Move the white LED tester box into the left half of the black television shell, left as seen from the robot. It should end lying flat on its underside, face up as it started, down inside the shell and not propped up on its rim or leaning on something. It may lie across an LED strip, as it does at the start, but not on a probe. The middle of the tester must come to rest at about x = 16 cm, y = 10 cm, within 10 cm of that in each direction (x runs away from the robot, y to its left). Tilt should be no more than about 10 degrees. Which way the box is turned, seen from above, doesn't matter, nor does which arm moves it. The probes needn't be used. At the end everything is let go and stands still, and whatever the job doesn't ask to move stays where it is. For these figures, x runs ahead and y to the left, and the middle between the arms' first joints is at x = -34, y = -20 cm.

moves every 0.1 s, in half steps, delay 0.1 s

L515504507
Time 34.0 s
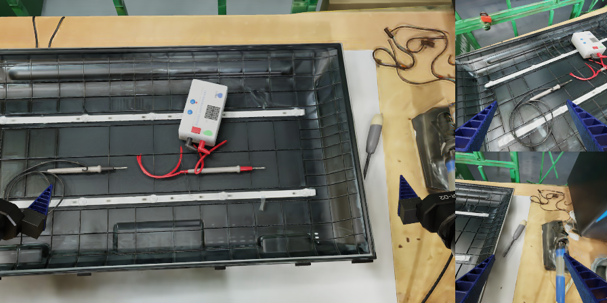C572 R582724317487560579599499516104e596694200 L418721314527557578593505464103e389697201

L527506514498498500500
L563510526496498500500
L586514538496496500500
L609516546496498498500
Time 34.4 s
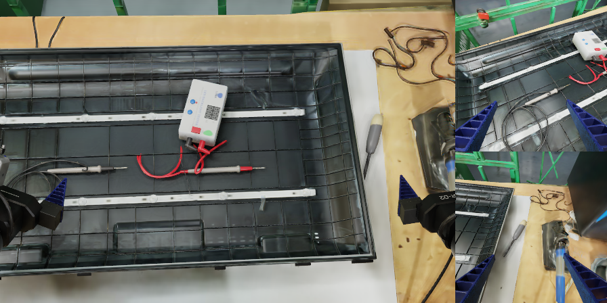C572 R582724317487560579599499516104e596694200 L428724319524559577594505467103e393702210

L613518550494498499500
L615520550494498501500
L615522550494498501500
L615522548494496501500
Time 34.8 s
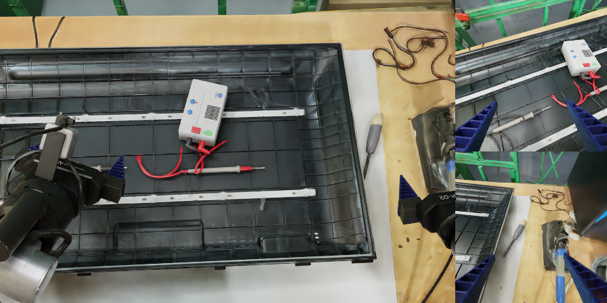C572 R582724317487560579599499516104e596694200 L450729329521563575595504470103e407711229

L611522548494496501500
L613524548492496501500
L609524548492496501500
L605522545494496501500e560480579
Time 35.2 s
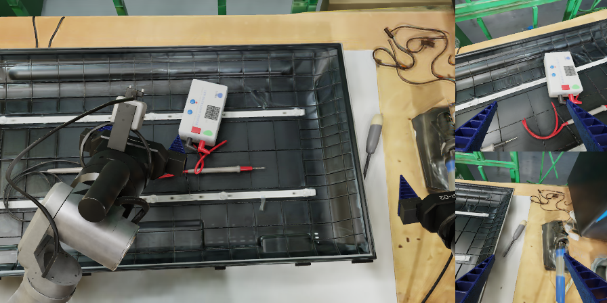C572 R582724317487560579599499516104e596694200 L472733340517566573597503475103e423713245

L596522543494496501500e547470578
L567516534
L544510520496500502500
L519506508e504486526
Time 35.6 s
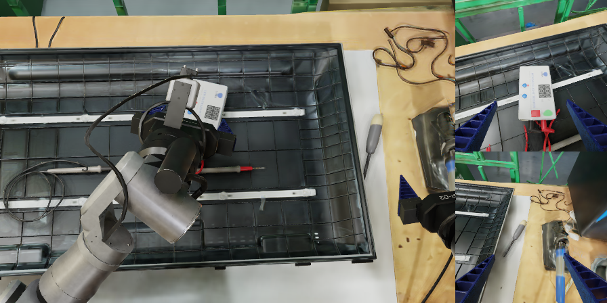C572 R582724317487560579599499516104e596694200 L486737346516569571597502477103e432710256

L506500503e492490517
hold
hold
hold
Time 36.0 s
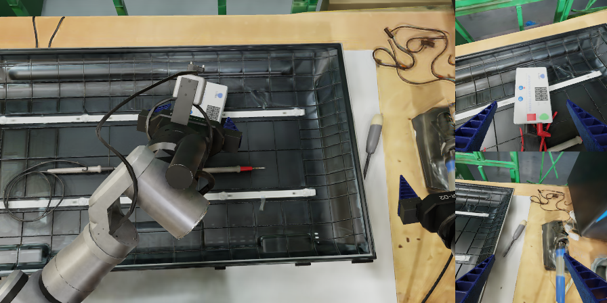C572 R582724317487560579599499516104e596694200 L487737347515569571597502477103e433709258

L503512506
L503522510
L506546520
L507564528498498502500e494488519
L504564522e490484523
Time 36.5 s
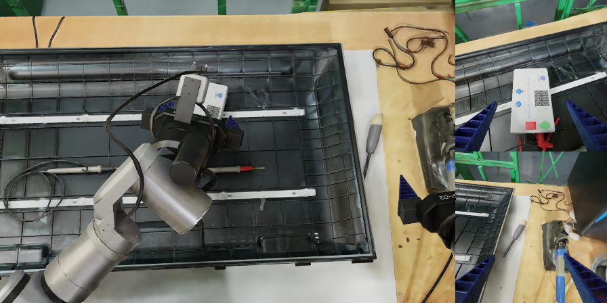C572 R582724317487560579599499516104e596694200 L489745350515570570597502478103e433708259

L502546522
L505532514
L503522510
L502510504500500500460e493492511
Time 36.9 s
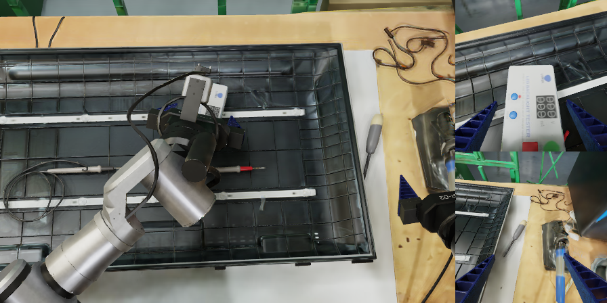C572 R582724317487560579599499516104e596694200 L489753354514570570597503477103e432706262

L502504502500500500460e491492509
L502498502502500500460
L502498500500500498460
L502500500500500500460
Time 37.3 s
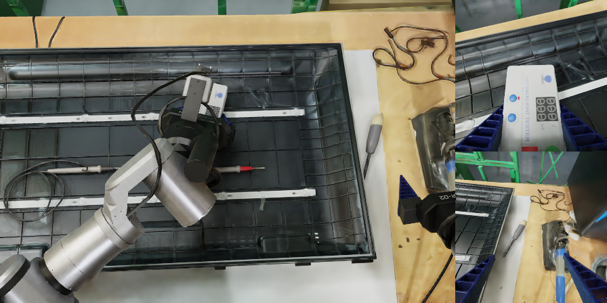C572 R582724317487560579599499516104e596694200 L489753354514570570597503478068e432705263

L502500500500500500460
L500500500500500500460
L500488500
L502476500
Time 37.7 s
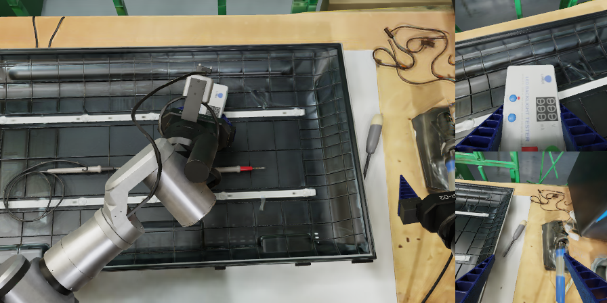C572 R582724317487560579599499516104e596694200 L489753353514570570597503478068e432705263

L502452502
L502432504
L503440506e486478523
L505458506e486480521
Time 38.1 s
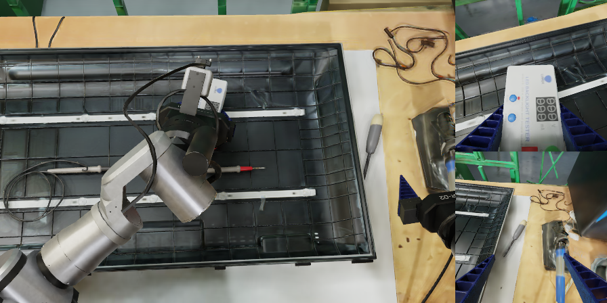C572 R582724317487560579599499516104e596694200 L489743353514571570598503478068e431703266

L502480502
L504490502
hold
hold
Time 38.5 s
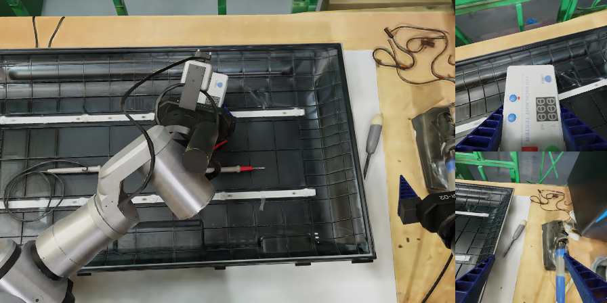C572 R582724317487560579599499516104e596694200 L489741354514570570597503478068e428701267

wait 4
L484498501
L470496501
L434496502
L410492502500498500490
L388490504
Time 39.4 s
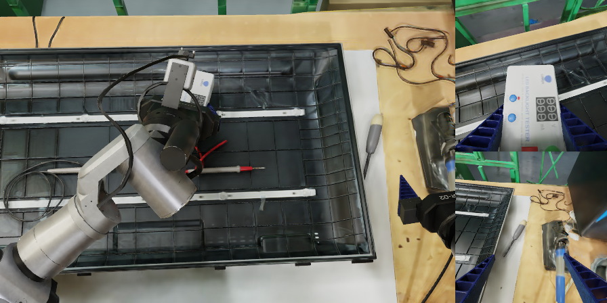C572 R582724317487560579599499516104e596694200 L477740354513570570598503478068e420701265

L386490503
L380490505502496500490
L382490505
L382490503500498502490
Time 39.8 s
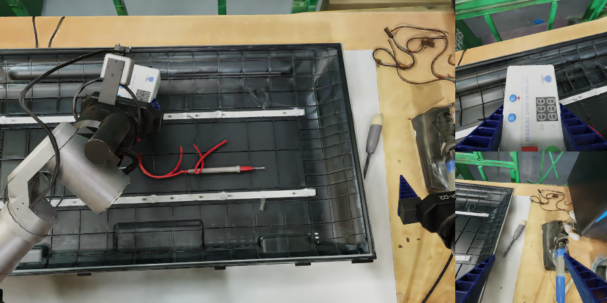C572 R582724317487560579599499516104e596694200 L453738355513570570598503479068e404698259

L380490503
L382492505500496502490e444482461
L378494505e450482460
L400526503
